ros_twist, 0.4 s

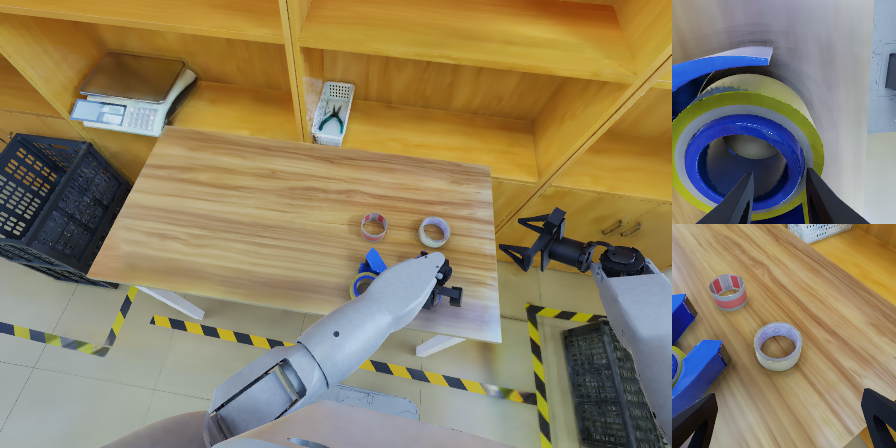R 574 -286 213, 45 74 -50, 86 -51 0, 90. L 421 -86 64, 0 -2 -100, -99 11 -1, 32. Base. Head 11 63. Camera 147 72 947, 45 9 -89, 20 -98 0

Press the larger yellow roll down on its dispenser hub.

right_twist: {linear: {x: 0.000, y: 0.000, z: 0.000}, angular: {x: 0.00, y: 0.00, z: 0.00}}
right_gripper: {position: 0.090}
left_twist: {linear: {x: -0.013, y: 0.062, z: 0.137}, angular: {x: -0.02, y: -0.02, z: -0.02}}
left_gripper: {position: 0.060}
cmd_vel: {linear: {x: 0.000, y: 0.000}, angular: {z: 0.000}}
head: {pan: 0.00, tilt: 0.00}
